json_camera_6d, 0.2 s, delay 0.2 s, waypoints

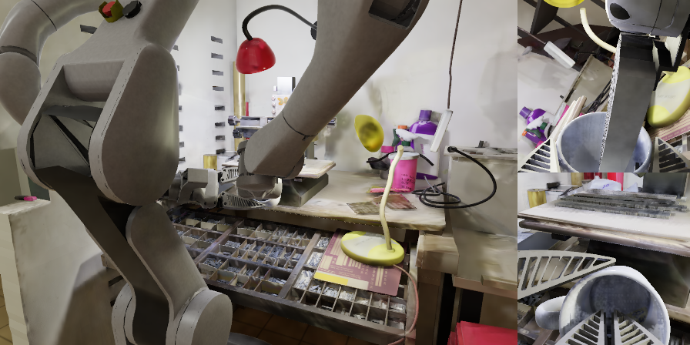R 8 54 926, 4 21 98, 100 0 -4, 5. L 0 45 917, 97 4 24, 5 94 -34, 83. Camera 320, -1 -98 -21
{"right": {"position": [0.008, 0.054, 0.926], "rotation": [0.006, -0.978, 0.207, 0.999, -0.002, -0.038], "gripper": 0.005}, "left": {"position": [0.000, 0.045, 0.917], "rotation": [0.241, -0.347, -0.906, 0.051, 0.937, -0.345], "gripper": 0.083}}

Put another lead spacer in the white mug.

{"right": {"position": [0.008, 0.053, 0.926], "rotation": [0.006, -0.979, 0.206, 0.999, -0.002, -0.039], "gripper": 0.012}, "left": {"position": [0.000, 0.045, 0.918], "rotation": [0.235, -0.345, -0.909, 0.052, 0.938, -0.342], "gripper": 0.043}}
